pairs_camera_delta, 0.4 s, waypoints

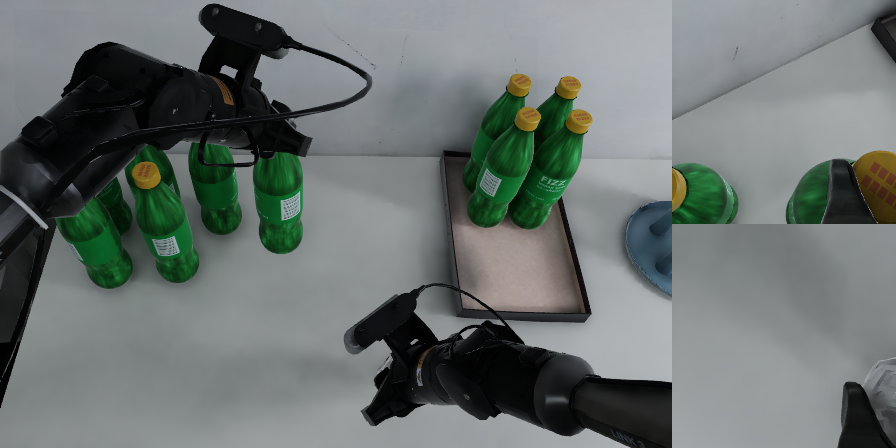R 71 191 693, -26 30 92, 78 -50 38, 27. L -66 -105 602, 32 -5 94, 87 41 -27, 27. Camera 721, 5 -56 -83

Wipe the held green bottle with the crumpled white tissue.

R: position x=+2 y=+14 z=+20 rotation rx=-1.0 ry=+0.8 rz=-0.1 grip=+18 | L: position x=-8 y=-25 z=+55 rotation rx=+0.9 ry=-2.1 rz=-1.6 grip=-27
